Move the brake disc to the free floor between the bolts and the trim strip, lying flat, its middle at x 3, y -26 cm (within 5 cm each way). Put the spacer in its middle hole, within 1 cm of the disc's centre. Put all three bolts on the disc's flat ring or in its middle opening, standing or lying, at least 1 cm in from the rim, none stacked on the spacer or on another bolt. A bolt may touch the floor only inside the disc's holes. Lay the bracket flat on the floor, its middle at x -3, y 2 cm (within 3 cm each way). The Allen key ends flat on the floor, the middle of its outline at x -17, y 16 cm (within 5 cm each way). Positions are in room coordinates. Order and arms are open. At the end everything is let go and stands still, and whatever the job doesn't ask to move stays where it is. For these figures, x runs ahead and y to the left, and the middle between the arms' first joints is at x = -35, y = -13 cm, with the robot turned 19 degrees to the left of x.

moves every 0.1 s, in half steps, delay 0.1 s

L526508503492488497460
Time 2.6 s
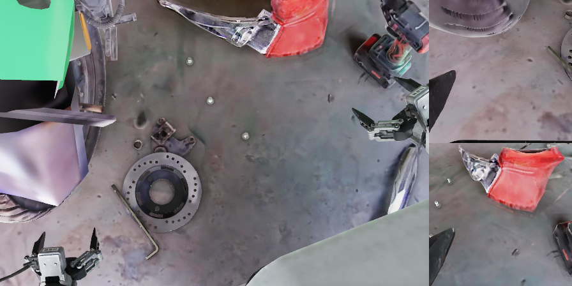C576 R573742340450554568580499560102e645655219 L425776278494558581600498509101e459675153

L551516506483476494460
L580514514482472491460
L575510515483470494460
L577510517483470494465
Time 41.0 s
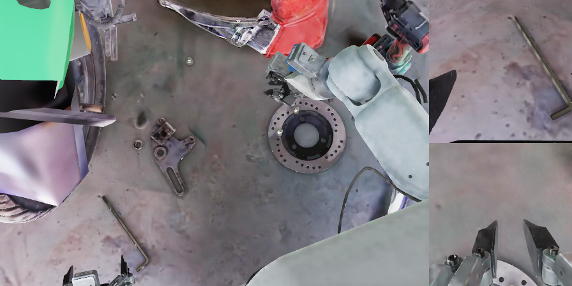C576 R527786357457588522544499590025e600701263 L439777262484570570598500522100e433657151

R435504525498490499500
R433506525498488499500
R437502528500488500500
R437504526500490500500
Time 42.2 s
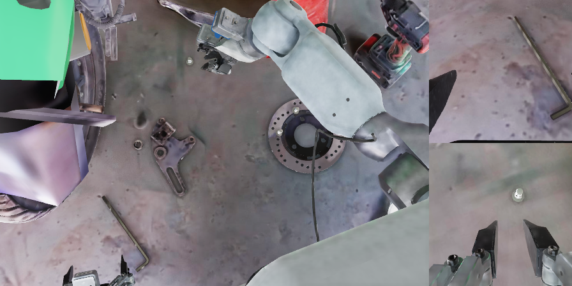C576 R492787372453587512525500597025e575698290 L439777262484570570598500522100e433657151

R488504509501494498500
R490504509
R487500506
R484500503500498500500
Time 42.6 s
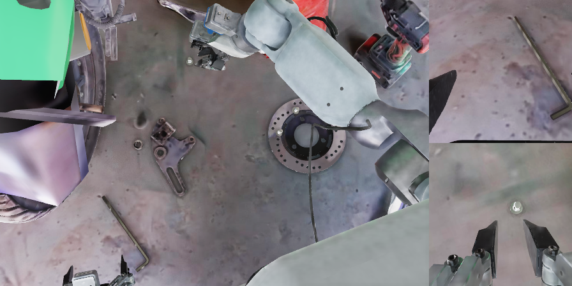C576 R490788373453588512523500597025e574696294 L439777262484570570598500522100e433657151

R485502505500496500500
R487500506e495488524
R494500504e502490518
R503502503
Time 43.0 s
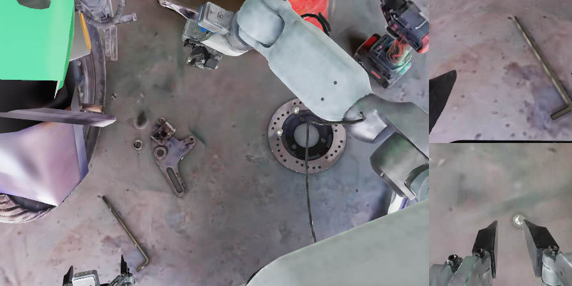C576 R485787374452587510521500598025e572695297 L439777262484570570598500522100e433657151

R506504502
R504502500
hold
hold
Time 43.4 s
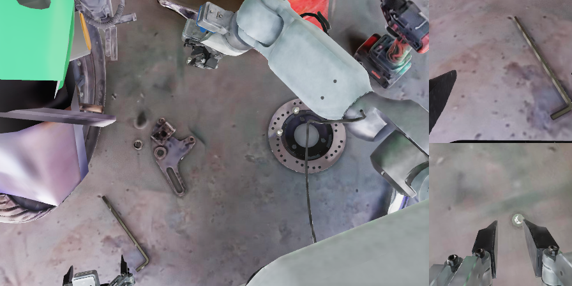C576 R486788374453587510521500598025e572695298 L439777262484570570598500522100e433657151

hold
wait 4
R494520511
R485540522501502498500
R486548516
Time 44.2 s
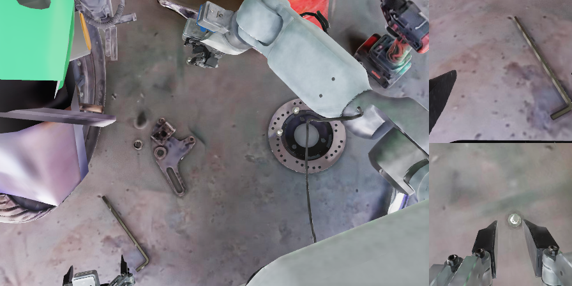C576 R485790376453587511521499598025e570694299 L439777262484570570598500522100e433657151

R490546505
R500536500
R501522498e494488515
R498508499e503492514
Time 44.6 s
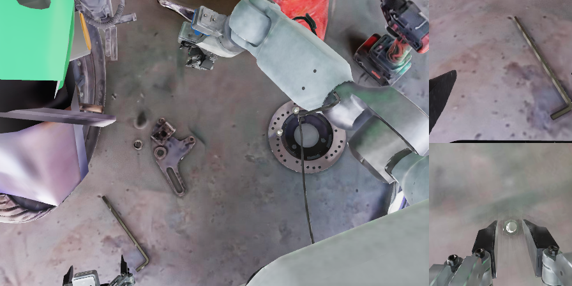C576 R483798377453588511522500597025e563691302 L439777262484570570598500522100e433657151

R504504501
R506504502500500500475
R501502503500500500475
R501500503500500500485
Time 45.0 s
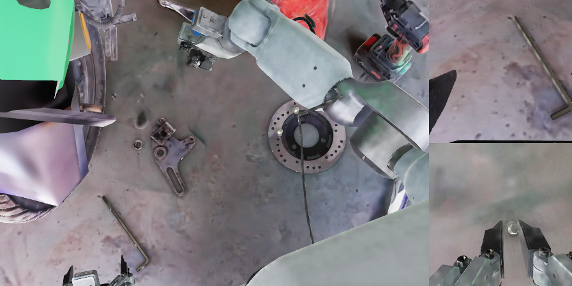C576 R483798377453588511522500598011e563690304 L439777262484570570598500522100e433657151

R499500502500500500493
R498500499500500500493
R500500500500500500493
R498460499
R498420499
R494436504
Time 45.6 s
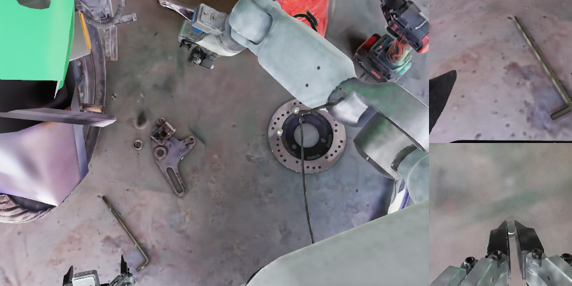C576 R484796377454588510523500597007e565690303 L439777262484570570598500522100e433657151

R489474500
R498502493
R503506492
R502504494
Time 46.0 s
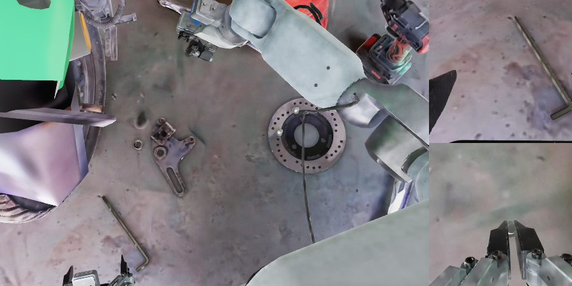C576 R483788378453588512522499597007e569691303 L439777262484570570598500522100e433657151

R500502494
R501502496
R500500500
hold
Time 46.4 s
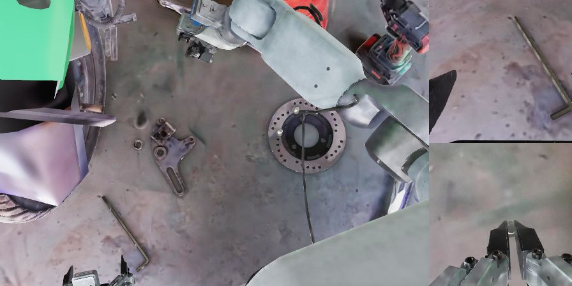C576 R483788378453588511522499597007e571692301 L439777262484570570598500522100e433657151

R521500478500504500493
R543500458500506500493
R550502450500506500493
R544496455501506503493
R541492453501506503493
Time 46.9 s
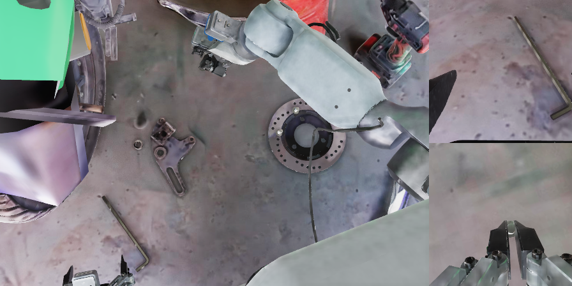C576 R491789371455589512525500597007e579696295 L439777262484570570598500522100e433657151

R548494451499506502493
R548494451501506503493
R550494452502508501493
R548496450500508500493
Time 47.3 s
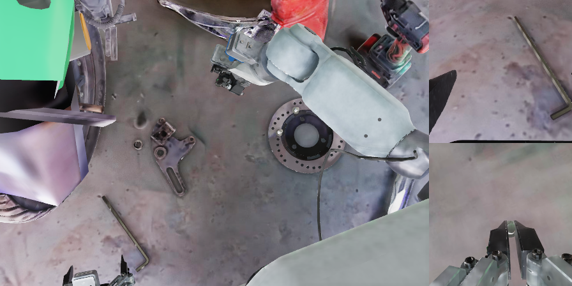C576 R502789359455588515530499595007e592699283 L439777262484570570598500522100e433657151

R546494451499506502493e555500448
R550494452501506503493
R551498453502508501493
R548498450500508500493
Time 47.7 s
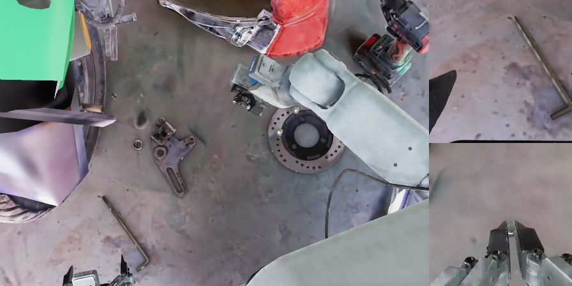C576 R512789349455588517535499594007e603699271 L439777262484570570598500522100e433657151

R548496450500506500493
R551496453500506500493
R551496453499508502493
R551496453501508503493e533486429
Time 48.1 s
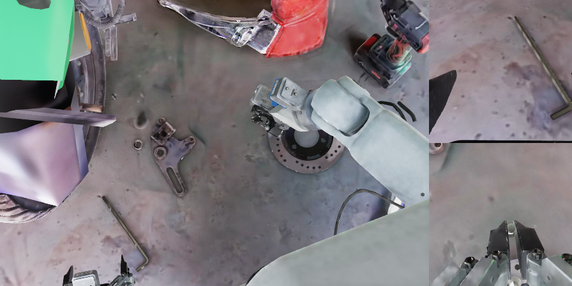C576 R523789338456588519539500592007e611697259 L439777262484570570598500522100e433657151

R551496453502506501493e528484429
R550498450500506500493
R548498451500508500493
R547500458500508500493
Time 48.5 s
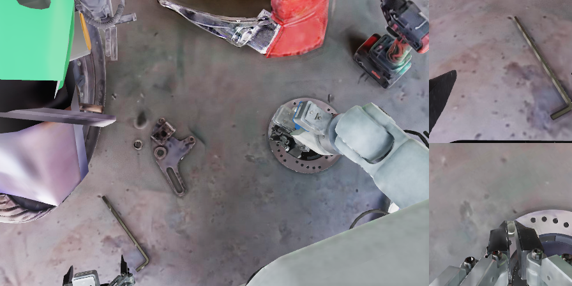C576 R532789329457588521543500591007e617694247 L439777262484570570598500522100e433657151

R529498472
R523508483
R520514486502502501493
R521518482e495496473
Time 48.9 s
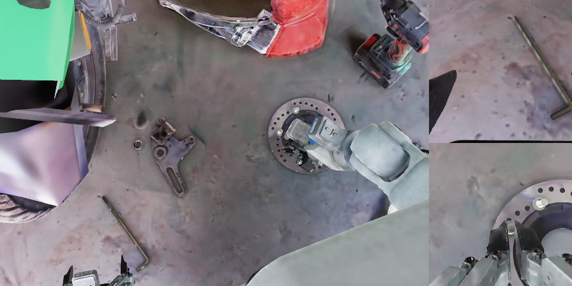C576 R538789323457588522545500589007e621691239 L439777262484570570598500522100e433657151

R518518485500504500493e493498474
R511512493
R507512498
R502514501
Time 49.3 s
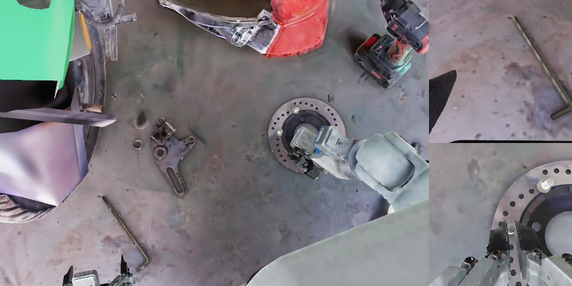C576 R542793319458588523547499589007e620690235 L439777262484570570598500522100e433657151

R501516503
R501516503
R499512504
R497508501e485508494
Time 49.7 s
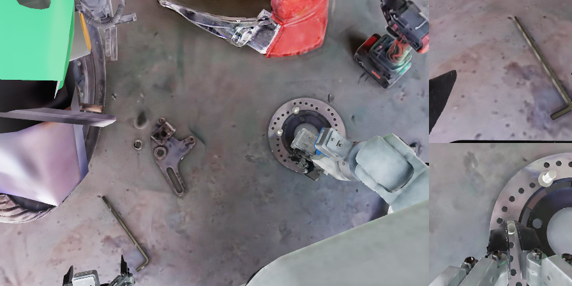C576 R542795319458588523547499588007e620691235 L439777262484570570598500522100e433657151

R499506504e484508492
R500504504500502500515
R502502505500502500515
R500500504500500500512
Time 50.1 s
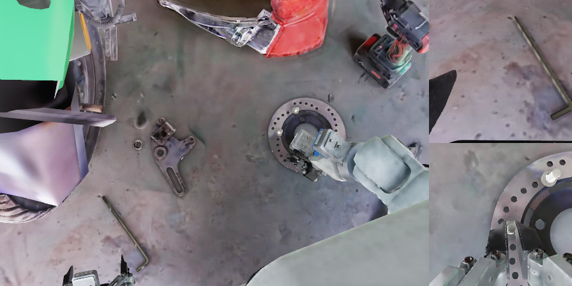C576 R542796319458588523547499588013e618692234 L439777262484570570598500522100e433657151

hold
hold
hold
hold
